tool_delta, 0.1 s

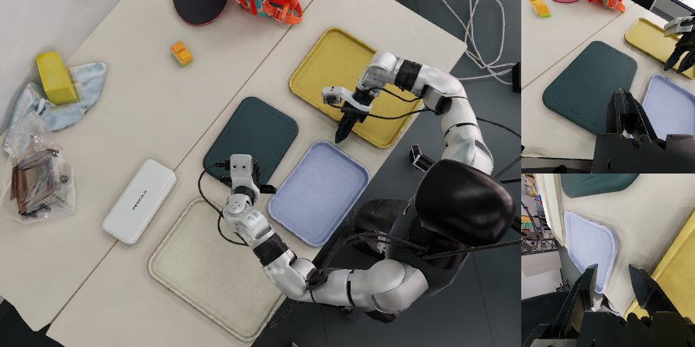R 193 1181 385, -40 68 -62, 26 73 63, 44. L -11 1130 297, 23 57 79, 96 -25 -10, 0. Camera 1217, 0 97 24, 100 0 0

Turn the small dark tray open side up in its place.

R500501474501505500501 L488488491505500497500
